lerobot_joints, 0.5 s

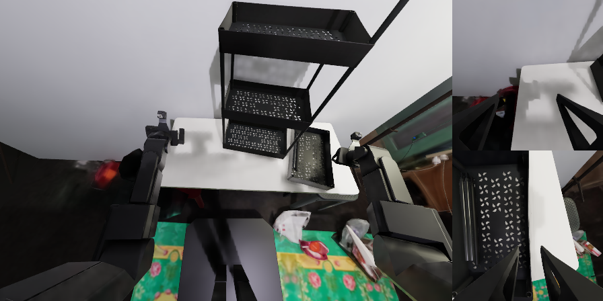R joints -7 28 -12 -68 -26 4 62, 508 -491 92, 34 -9 -94, -28 -96 -1, 36. L joints 7 -10 -1 86 0 1 -34, 615 278 176, 85 10 -52, 2 -99 -16, 99. Torso joints 21. Base. Camera 218 26 685, 50 0 -87, 0 -100 0
{"right_j1.pos": -7.4, "right_j2.pos": 28.3, "right_j3.pos": -11.6, "right_j4.pos": -67.9, "right_j5.pos": -26.0, "right_j6.pos": 4.2, "right_j7.pos": 62.2, "right_grip.pos": 36, "left_j1.pos": 6.6, "left_j2.pos": -9.5, "left_j3.pos": -0.7, "left_j4.pos": 85.5, "left_j5.pos": 0.3, "left_j6.pos": 0.7, "left_j7.pos": -34.0, "left_grip.pos": 99, "t1.pos": 21.1, "forward.pos": 0.0, "left.pos": 0.0, "turn_left.pos": 0.0}

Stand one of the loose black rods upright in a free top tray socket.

{"right_j1.pos": -8.3, "right_j2.pos": 27.8, "right_j3.pos": -10.2, "right_j4.pos": -60.1, "right_j5.pos": -25.0, "right_j6.pos": 5.8, "right_j7.pos": 56.2, "right_grip.pos": 36, "left_j1.pos": 6.6, "left_j2.pos": -9.5, "left_j3.pos": -0.7, "left_j4.pos": 85.5, "left_j5.pos": 0.3, "left_j6.pos": 0.7, "left_j7.pos": -34.0, "left_grip.pos": 99, "t1.pos": 21.1, "forward.pos": 0.0, "left.pos": -0.1, "turn_left.pos": 0.0}
